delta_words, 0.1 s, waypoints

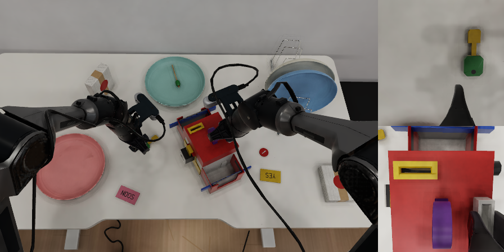R 117 711 337, -12 97 22, 89 1 45, 15. L -132 779 343, 12 99 11, 67 0 -74, 47. Camera 854, 2 90 44, 100 -2 0

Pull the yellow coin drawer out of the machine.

R right 11 away 20 tipaway 1 ccw 13 close 15 L right 2 down 1 near 2 tipnear 1 cw 1 close 1
